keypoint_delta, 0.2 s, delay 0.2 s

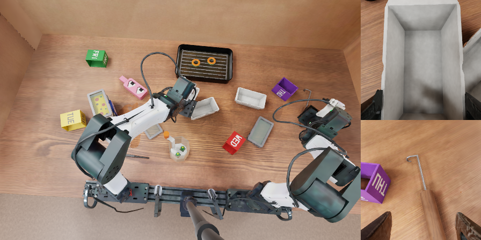R 542 742 327, 45 55 70, 81 9 -58, 56. L 24 769 376, 22 86 47, 91 -1 -42, 70. Camera 858, 1 93 37, 100 -1 0

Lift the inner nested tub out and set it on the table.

R526531483472498505480484535 L493506498420493560485493487
